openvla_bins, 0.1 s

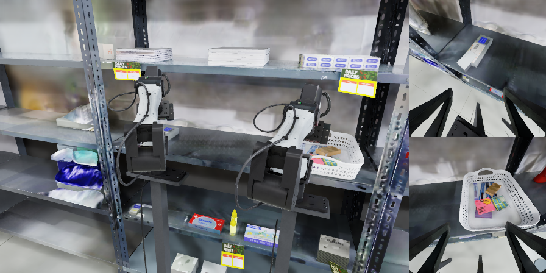R 344 -6 910, 34 22 92, 91 18 -38, 96. L -189 -70 1033, -11 35 93, 99 -4 13, 86. Camera 473, 1 -94 -35

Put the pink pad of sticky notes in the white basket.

128 128 128 128 128 128 251 128 128 128 128 128 128 227
